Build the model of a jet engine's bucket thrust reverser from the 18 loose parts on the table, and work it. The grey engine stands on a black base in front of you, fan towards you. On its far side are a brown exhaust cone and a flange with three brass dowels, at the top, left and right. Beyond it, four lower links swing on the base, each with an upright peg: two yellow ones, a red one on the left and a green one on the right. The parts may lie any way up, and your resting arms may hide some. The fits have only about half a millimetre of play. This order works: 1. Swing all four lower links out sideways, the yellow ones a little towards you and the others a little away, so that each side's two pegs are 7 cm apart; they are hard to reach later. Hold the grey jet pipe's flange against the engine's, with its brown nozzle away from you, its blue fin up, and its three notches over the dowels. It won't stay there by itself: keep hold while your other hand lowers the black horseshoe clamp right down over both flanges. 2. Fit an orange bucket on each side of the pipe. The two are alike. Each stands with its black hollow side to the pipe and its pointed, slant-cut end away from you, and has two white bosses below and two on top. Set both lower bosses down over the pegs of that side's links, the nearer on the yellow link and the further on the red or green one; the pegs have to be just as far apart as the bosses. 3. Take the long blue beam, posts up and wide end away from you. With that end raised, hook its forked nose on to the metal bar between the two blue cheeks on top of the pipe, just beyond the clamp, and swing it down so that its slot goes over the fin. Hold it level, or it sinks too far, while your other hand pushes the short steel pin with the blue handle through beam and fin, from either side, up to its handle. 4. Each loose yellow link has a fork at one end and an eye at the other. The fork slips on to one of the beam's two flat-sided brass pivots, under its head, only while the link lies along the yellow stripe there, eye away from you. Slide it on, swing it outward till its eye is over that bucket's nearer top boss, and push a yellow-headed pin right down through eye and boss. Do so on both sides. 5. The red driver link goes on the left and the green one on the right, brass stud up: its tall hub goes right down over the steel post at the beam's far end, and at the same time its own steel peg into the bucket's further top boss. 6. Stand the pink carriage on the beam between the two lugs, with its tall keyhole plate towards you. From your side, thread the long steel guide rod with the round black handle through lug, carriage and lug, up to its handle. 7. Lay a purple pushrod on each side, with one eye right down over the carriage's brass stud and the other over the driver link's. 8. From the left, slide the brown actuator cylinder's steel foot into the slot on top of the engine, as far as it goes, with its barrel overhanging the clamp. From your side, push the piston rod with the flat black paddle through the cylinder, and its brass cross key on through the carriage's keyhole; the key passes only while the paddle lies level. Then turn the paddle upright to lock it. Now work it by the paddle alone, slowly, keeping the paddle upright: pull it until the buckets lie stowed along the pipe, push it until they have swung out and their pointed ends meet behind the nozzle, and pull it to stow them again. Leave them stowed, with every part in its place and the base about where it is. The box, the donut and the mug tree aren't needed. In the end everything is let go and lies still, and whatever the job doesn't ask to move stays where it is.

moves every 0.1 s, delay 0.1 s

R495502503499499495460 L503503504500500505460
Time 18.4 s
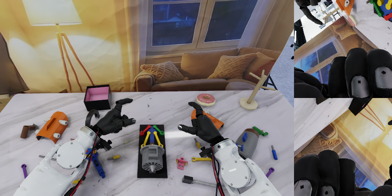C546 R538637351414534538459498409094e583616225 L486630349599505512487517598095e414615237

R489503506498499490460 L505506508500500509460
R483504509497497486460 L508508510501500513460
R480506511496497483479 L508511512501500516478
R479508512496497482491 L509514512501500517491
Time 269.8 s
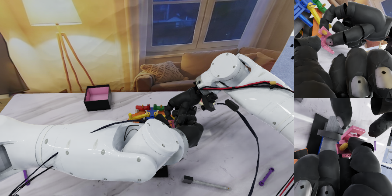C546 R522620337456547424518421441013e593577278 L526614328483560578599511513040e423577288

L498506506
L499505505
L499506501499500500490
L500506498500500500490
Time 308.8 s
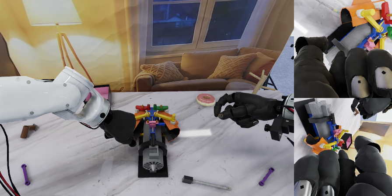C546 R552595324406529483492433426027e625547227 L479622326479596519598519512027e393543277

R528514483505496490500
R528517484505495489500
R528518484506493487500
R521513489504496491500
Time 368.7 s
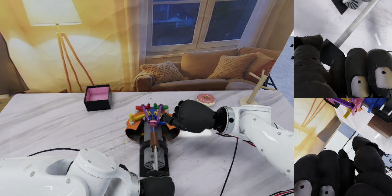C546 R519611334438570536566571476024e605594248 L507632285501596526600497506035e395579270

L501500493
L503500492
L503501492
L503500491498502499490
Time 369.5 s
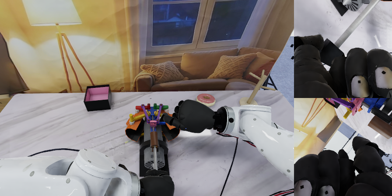C546 R519611334438570536566571476024e605594248 L507632285500597526600498507035e395579270

L500501497
hold
hold
hold
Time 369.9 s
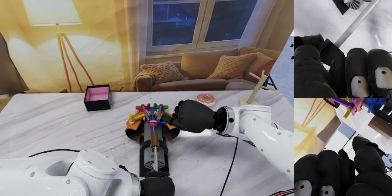C546 R519611334438570536566571476024e605594248 L508632284500597525600498506035e396580270

L501500500501499500490
L502501500502498501490
L502500500
hold
L500500502
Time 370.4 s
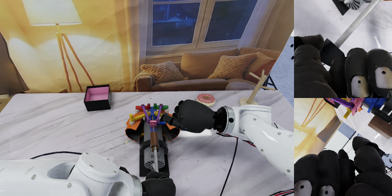C546 R519611334438570536566571476024e605594248 L508632284499596527600499508035e396580271

L500500503
L500500504
L500500505
L500499504
L500499503
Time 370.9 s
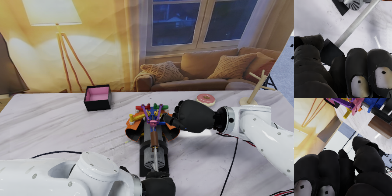C546 R519611334438570536566571476024e605594248 L508632284499596526600499508035e396580271

L500499502
L500499502
L500499502
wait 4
L500499501
L499499500
L499499501
hold
L499499502
L500499502
L500499502
L500500503
L500500503
L500500502
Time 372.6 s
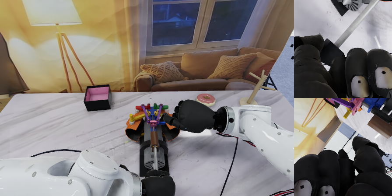C546 R519611334438570536566571476024e605594248 L508632285499596527600499508035e396580271

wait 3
L500501500
L500501502
L500501504
L500500505
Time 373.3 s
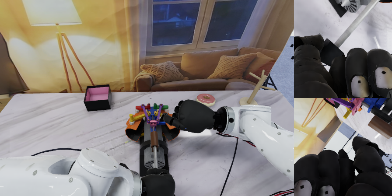C546 R519611334438570536566571476024e605594248 L508632287499596527600499508035e396580271

L500500506
L500500506
L499500507
L499500507500499500490
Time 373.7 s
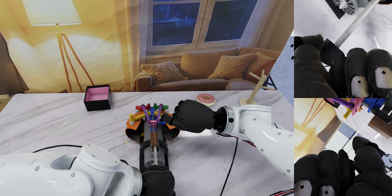C546 R519611334438570536566571476024e605594248 L508632289499596527600499508035e396579272

L499501505
hold
hold
hold
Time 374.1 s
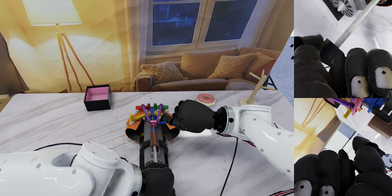C546 R519611334438570536566571476024e605594248 L508632290499596527600499509035e396579272

hold
L500500501500501499490
L500500503
L498501506
L498500507501501500490
L498500509
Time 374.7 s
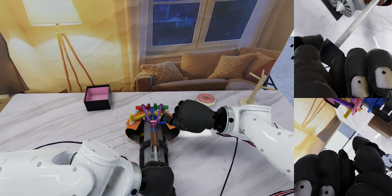C546 R519611334438570536566571476024e605594248 L508632291500596527600498508035e396579272

L499500511
L499499512
L500499511
L500499507
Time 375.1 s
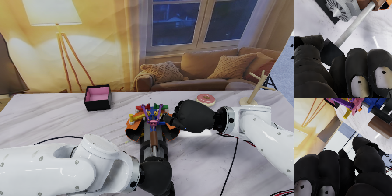C546 R519611334438570536566571476024e605594248 L507632296500596528600498507035e396578272

L500499506
L501499506
L501499507
L501499506
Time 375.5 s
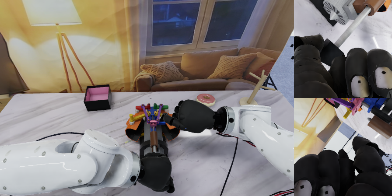C546 R519611334438570536566571476024e605594248 L507632299500596528600498508035e396577273

L500499506
L500499504
hold
hold
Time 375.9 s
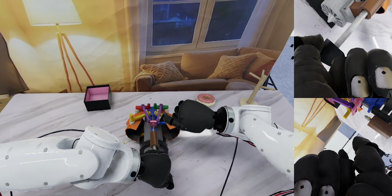C546 R519611334438570536566571476024e605594248 L507632300500596528600498508035e397577273

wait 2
L501499502
L501499504
L500500506
L500500508
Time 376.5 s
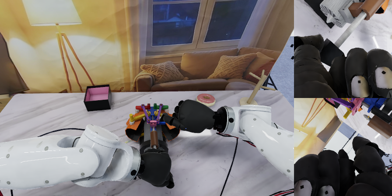C546 R519611334438570536566571476024e605594248 L507632301500596528600498507035e397577273

L500500509
L500499509
L500499509
L500500509
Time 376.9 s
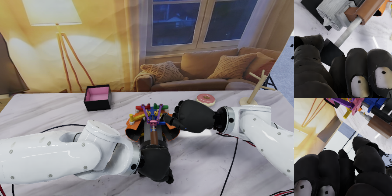C546 R519611334438570536566571476024e605594248 L507632305500596528600498507035e397576274

L500500508
L500500507
L500500506
L500499505
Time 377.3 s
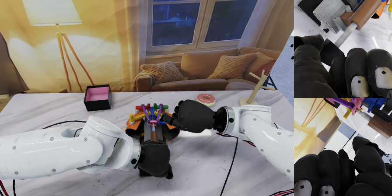C546 R519611334438570536566571476024e605594248 L507632307500596528600498507035e398576275

L500499505
L500500505
L500500506
L500500506
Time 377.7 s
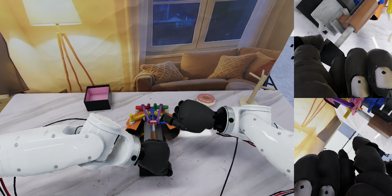C546 R519611334438570536566571476024e605594248 L507632309500596528600498507035e398576275

L500499505
L500499505
L500499503
L500500502
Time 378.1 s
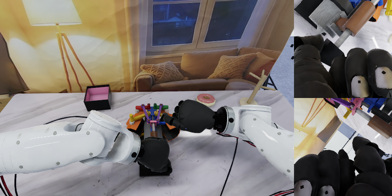C546 R519611334438570536566571476024e605594248 L507632311500596528600498507035e399576275

hold
hold
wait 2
L500499500500501496490
L500499500500501492490
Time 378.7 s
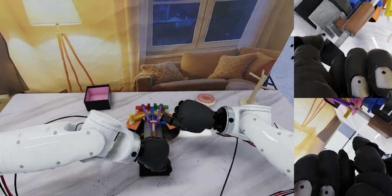C546 R519611334438570536566571476024e605594248 L507632311501596528600497507035e398576275

L499500501500500487490
L499500501500499485490
L498500501500499484490
L498500500500499483490
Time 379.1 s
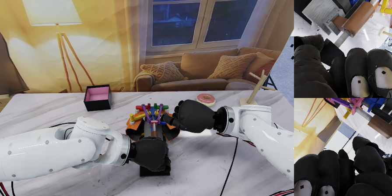C546 R519611334438570536566571476024e605594248 L507632311519594528598479506035e393577270

L498500500501499483490
L498500500501500483490
L498500500500500483490
L499501501500499484490
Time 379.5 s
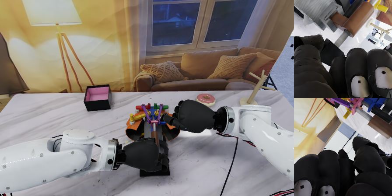C546 R519611334438570536566571476024e605594248 L507632311541586529590456505035e389579263

L499501501500499484490e500514487
L499501500500500483490e501516488
L499501500500499483490
Re503496501 L499501500501499483490
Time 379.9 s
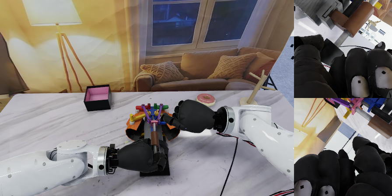C546 R519611334438570536566571476024e605593248 L506632311560574530577436505035e389584259

Re503495501 L500500501500500483490
L500500501500500483490
L500500501500499484490
L500500501500499485490
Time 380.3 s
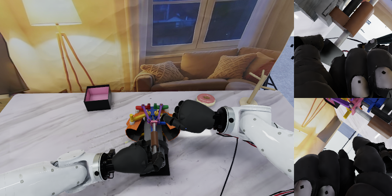C546 R519611334438570536567571476024e606593248 L506633311576558530559420505035e393590257

L500500501501500488490
L501500501501500490490
L501500501500499494518
L501499500500499498518
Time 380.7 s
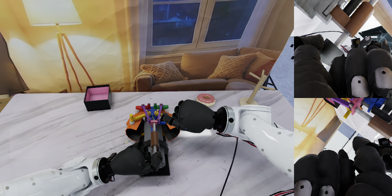C546 R519611334438570536566571476024e606592249 L506633311584545530546411504035e397595257

L500499500500500499516
hold
hold
hold
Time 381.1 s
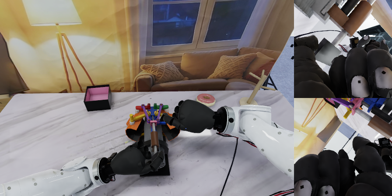C546 R519611334438570536566571476024e606592249 L506632312585544531545411504046e397596257

hold
L500501500
L499501501
L498500503
L498499505
L496497503
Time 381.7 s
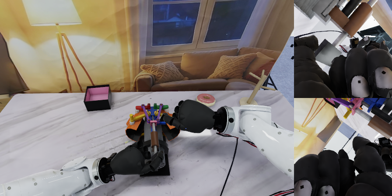C546 R519611334438570536566571476024e606592248 L506633312585544531545411504046e397596256

L494496500
R498501489503499496500 L490495498
R496502478506498493500 L488494497
R495503467507496491500 L485493496
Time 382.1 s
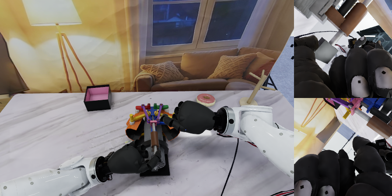C546 R519611332441571538569569479024e607591247 L503631312585544531545411504046e395595256

R495505463507495490500 L484492494e487494488
R495504470506496492500 L487494496e490495489
R495506470506496492500 L485496496501499500500
R495508466507496491500 L481496496501498500500
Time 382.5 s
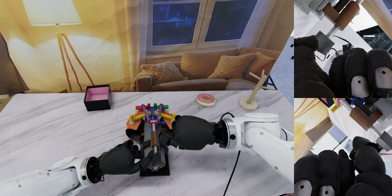C546 R517613320448574542578561489025e613586241 L498628310585543531544411504046e391592252

R495507468506496492500 L482498497501497500500
R494509473504496493500 L481501497503496500500
R495511477504496493500 L480503497503496500500
R495511479504497495500 L481504498502496501500
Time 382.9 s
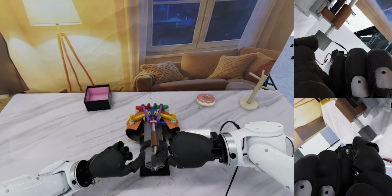C546 R515617308456576547586551499025e617582236 L490628309583542537544410503046e387590249

R496509483503498496500 L485503498502497500500
R497507488501498497500 L490502498
R497506494 L491503499501498500500
R497507498 L491503500
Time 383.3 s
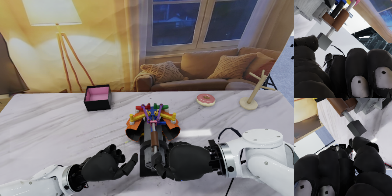C546 R514619304458577548588547502025e617581235 L485629308582541540544410503046e386588246

R497508499 L491504499501498501500
R497508500 L491504500
R497508499 L491504500501499500500
R497507499 L492503500502499500500
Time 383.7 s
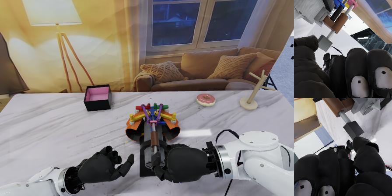C546 R513622304458577548588547502025e617582235 L483630308581541542544410503046e385588245

R498505499 L494503500
R499503499 L497501500
R499502499 L498501500
hold
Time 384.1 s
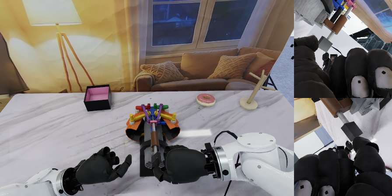C546 R512623304458577548588547502025e616583235 L481631308581540543544410502046e385588245

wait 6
R498504504501500502500
R496509509501500503500
R495512510500500503500
R494510510
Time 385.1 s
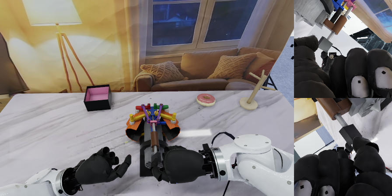C546 R511626306456575549587549503025e614586236 L481631308581540543544410502046e385588245

R495508509501500502500
R497504505
R498504504
R497504504
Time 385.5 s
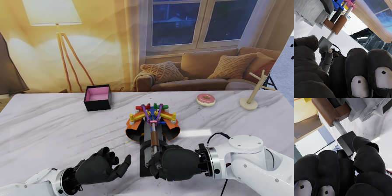C546 R509630308454574549586551503025e612590238 L481631308581540543544410502046e385588245

R496504505
R497502504
R497502500500500500491
R497503497500500500491
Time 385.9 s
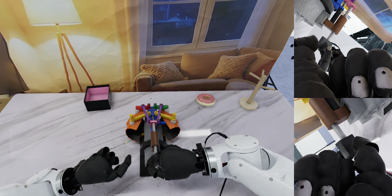C546 R508631309454574549586551503024e610591239 L481631308581540543544410502046e385588245

R498502498500500500479
R499501498500500500484
R499500499501500500493
R499500499501500500493
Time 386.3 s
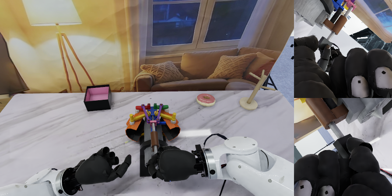C546 R508632309454574549586551503011e610591238 L481631308581540543544410502046e385588245

R500499500500500500493
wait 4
R500500500500500496493
R500500500500500492493
R499500500501500488493
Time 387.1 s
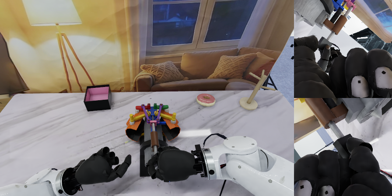C546 R507632308458576549588546503011e610591239 L481631308581540543544410502046e385588245

R499500500501500485493
R499499500501500484493
R499499500501500484493
R498500500501500484493
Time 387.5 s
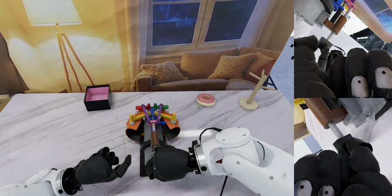C546 R507632308477583550597525503011e609591243 L481631308581540543544410502046e385588245

R498500500501500484493
R498500500501500485493e493498520
R499500501501500486493e493496522
R499500501501499488493
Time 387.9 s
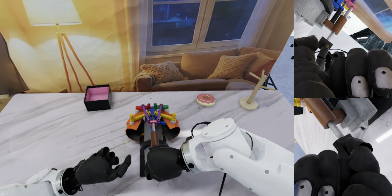C546 R507632308496586551600504502011e606591249 L481631308581540543544410502046e385588245

R499500501501500490493
R499500500500500495493
Re501493507
hold
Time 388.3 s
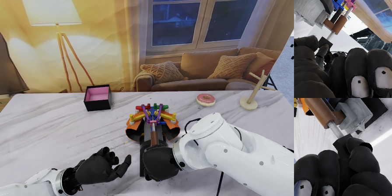C546 R507632308503586551600495502011e605590254 L481631308581540543544410502047e385588245

hold
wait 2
R500501499
R500501498
R500500496
